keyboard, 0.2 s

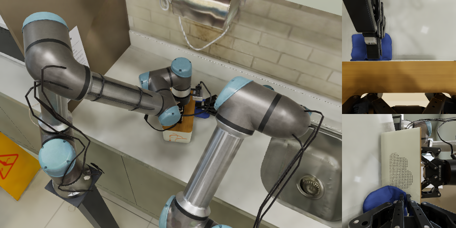R 121 1064 778, -98 14 14, -14 -99 2, 9. L 37 1071 731, 0 100 0, -14 0 -99, 88. Camera 1125, 0 82 57, 100 0 0

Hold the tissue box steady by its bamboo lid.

R> d6 s2 x9 L> a12 r2 w1
